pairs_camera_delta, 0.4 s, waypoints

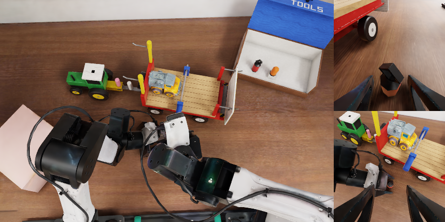R 12 64 737, -24 -44 87, 95 -28 12, 47. L 0 92 910, 90 0 44, 18 92 -36, 51. Camera 898, 0 -36 -93

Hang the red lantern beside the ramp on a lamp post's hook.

R: position x=+0 y=+0 z=+0 rotation rx=+0.0 ry=+0.1 rz=+0.0 grip=+1 | L: rotation rx=+0.0 ry=+0.1 rz=+0.0 grip=-15
